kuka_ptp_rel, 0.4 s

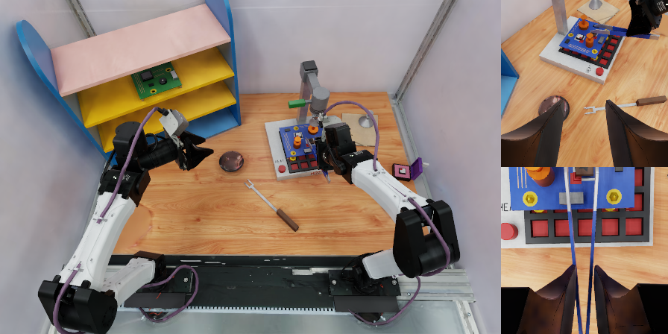R joints 18 81 54 -19 6 7, 356 -201 131, 69 13 -71, 16 -99 -2, 19. L joints -9 56 55 -13 46 9, 284 143 318, 57 -81 -18, -82 -58 1, 42. Camera -180 -12 966, 52 4 -85, 2 -100 -4

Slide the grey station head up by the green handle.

R: PTP_REL {A1 -0.31, A2 2.88, A3 1.67, A4 -0.54, A5 0.19, A6 0.14}
R: GRIP(16.4)
L: PTP_REL {A1 0.07, A2 0.03, A3 0.10, A4 -0.20, A5 0.10, A6 -0.17}
L: GRIP(42.0)
